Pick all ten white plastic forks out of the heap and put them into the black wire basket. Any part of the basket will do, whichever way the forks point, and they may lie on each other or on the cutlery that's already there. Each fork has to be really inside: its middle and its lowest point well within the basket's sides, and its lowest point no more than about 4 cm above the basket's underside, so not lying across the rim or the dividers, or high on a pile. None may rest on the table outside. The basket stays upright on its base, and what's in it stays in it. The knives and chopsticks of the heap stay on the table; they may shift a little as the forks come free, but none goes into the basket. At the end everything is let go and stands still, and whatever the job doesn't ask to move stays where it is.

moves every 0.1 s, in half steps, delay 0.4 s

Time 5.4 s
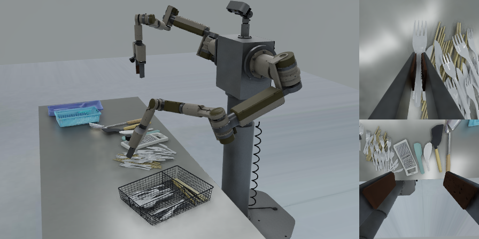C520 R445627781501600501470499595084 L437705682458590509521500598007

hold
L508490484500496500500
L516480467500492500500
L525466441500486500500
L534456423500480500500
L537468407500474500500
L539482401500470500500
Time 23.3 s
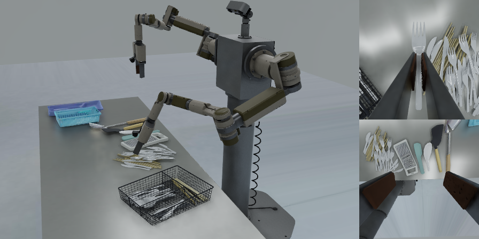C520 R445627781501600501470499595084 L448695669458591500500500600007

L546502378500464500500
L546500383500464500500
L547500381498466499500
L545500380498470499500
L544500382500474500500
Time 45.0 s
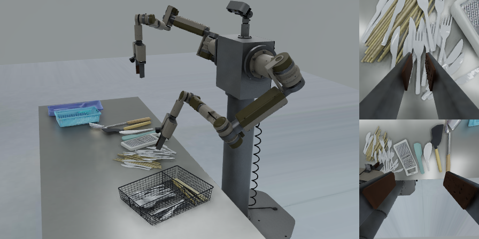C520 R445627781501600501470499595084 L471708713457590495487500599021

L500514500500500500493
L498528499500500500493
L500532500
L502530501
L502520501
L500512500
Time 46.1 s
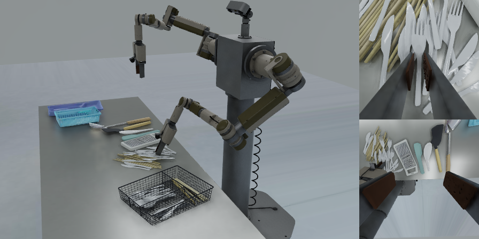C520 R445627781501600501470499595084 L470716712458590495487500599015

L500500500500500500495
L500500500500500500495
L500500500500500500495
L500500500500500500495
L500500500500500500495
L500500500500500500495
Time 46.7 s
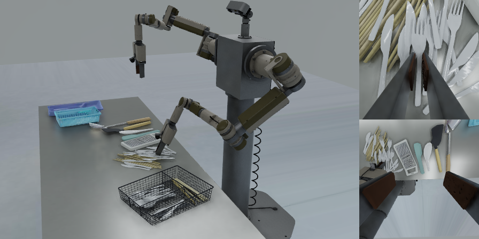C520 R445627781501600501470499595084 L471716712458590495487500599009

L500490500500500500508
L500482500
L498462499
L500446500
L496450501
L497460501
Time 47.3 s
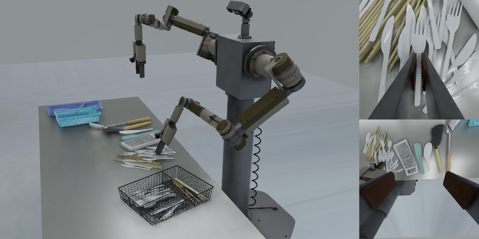C520 R445627781501600501470499595084 L470715712457590495487500599007

L498478499
L498496499
hold
hold
L500488481500498500500
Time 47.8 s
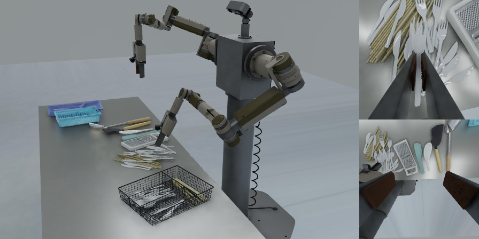C520 R445627781501600501470499595084 L470704713457590495488500599007

L498476463500496500500
L491462429500490500500
L489450399500486500500
L487466374500482500500
L486484361500478500500
L486494359500474500500
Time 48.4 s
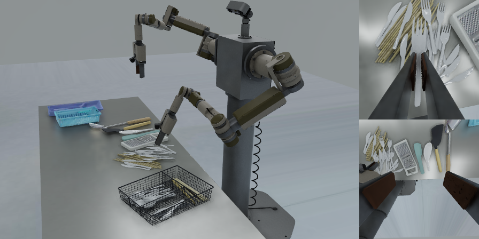C520 R445627781501600501470499595084 L470700707458590494485499599007

L488498356498472499500
L489500358498474499500
L489500358499474502500
L488500354499472502500
L489500358500474500500
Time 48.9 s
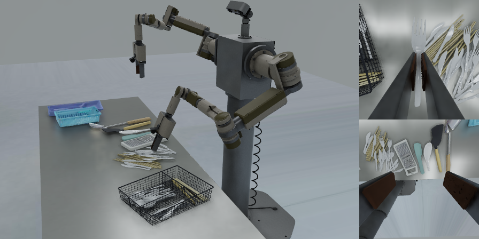C520 R445627781501600501470499595084 L467694673460591486466500594007

L489500358500478500500
L489500358498480499500
L493534383498486499500
L495568407500492500500
L501572449
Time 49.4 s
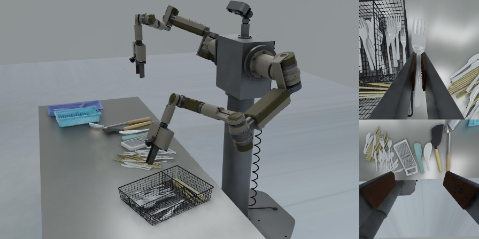C520 R445627781501600501470499595084 L464694636464591477445499584007

L503564484
L502544501
L502530501
L500514500500500500514
L500504500500500500514
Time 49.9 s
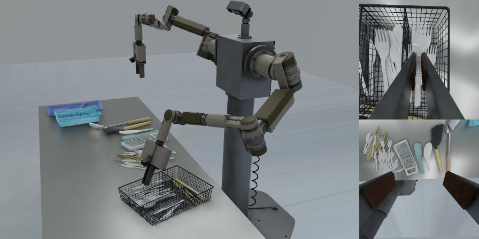C520 R445627781501600501470499595084 L463706612467590473437500578007

hold
hold
hold
hold
hold
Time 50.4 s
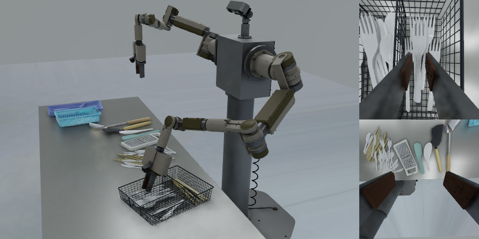C520 R445627781501600501470499595084 L463712613467591474437500578021

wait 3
L500482500
L500464500
L499432510501504503500
L495404520501508503500
L485428565501510504500
L475460612501510504500
L473486635502514505500
L472500639502516505500
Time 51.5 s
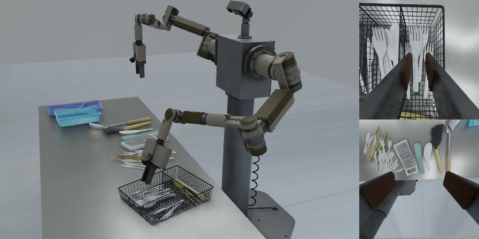C520 R445627781501600501470499595084 L463701615465590475439499579021

L476504640502516505500
L475504642502516505500
L476506640502516505500
L475504642504516506500
L477504642502514505500
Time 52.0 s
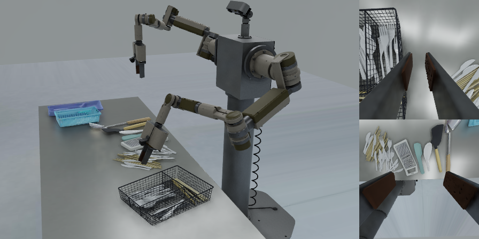C520 R445627781501600501470499595084 L456693645459589481449495586021

L478506641501514504500
L477506642503514503500
L477504642503510503500
L482524621501508503500
L486544603502506501500
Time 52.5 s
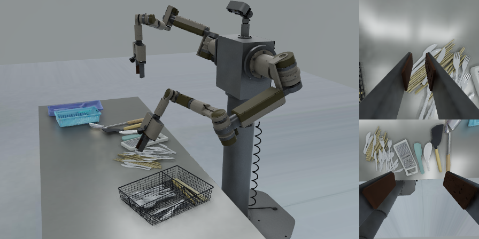C520 R445627781501600501470499595084 L449695681452587488461492592021

L494548557
L500544517
L502530501
L503516499
L500506500
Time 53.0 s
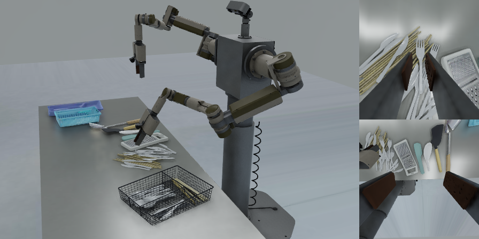C520 R445627781501600501470499595084 L444701712449586494469489594021

hold
hold
hold
L498514499500496500493
L496528501500494500493
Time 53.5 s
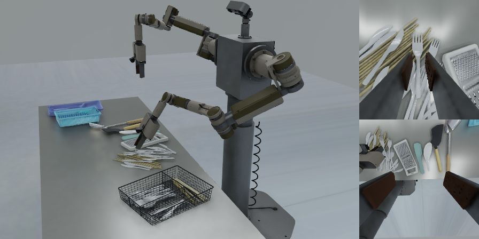C520 R445627781501600501470499595084 L444707713450586493469489594021

L499530502
L499528502
L500520500
L502514501
L500508500
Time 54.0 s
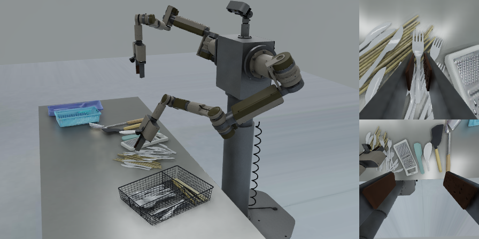C520 R445627781501600501470499595084 L443710713450586492467489594015

hold
hold
hold
L500500500500498500495
L500500500500498500495
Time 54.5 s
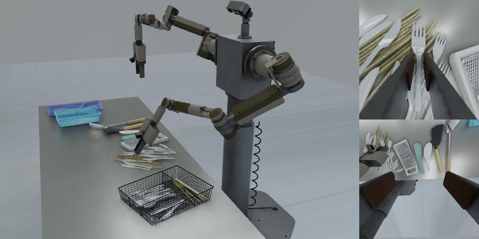C520 R445627781501600501470499595084 L443714713450586492466489593015

L500498500500500500495
L500500500500500500495
L500500500500500500495
L500500500500500500495
L500500500500500500495
L500490500500500500508
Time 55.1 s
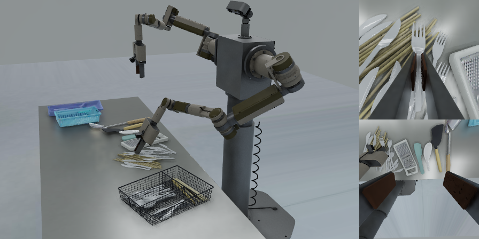C520 R445627781501600501470499595084 L443714713450586492466489593007

L500480500
L500462500
L498448499
L498452499
L498460499
L498478499
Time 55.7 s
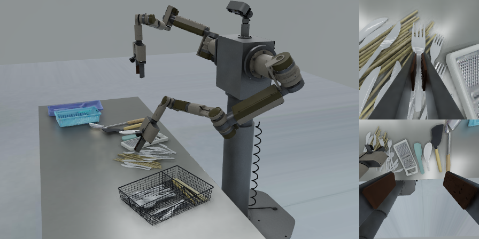C520 R445627781501600501470499595084 L443711713450586492466489594007

L498494499
hold
hold
L502490482
L507480462500498500500
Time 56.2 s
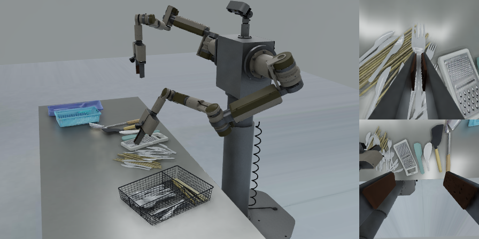C520 R445627781501600501470499595084 L443701713449586492466489594007

L512468424499494502500
L518460396500492500500
L520474373498490499500
L523486364499488502500
L525496358500486500500
L526500356498486499500
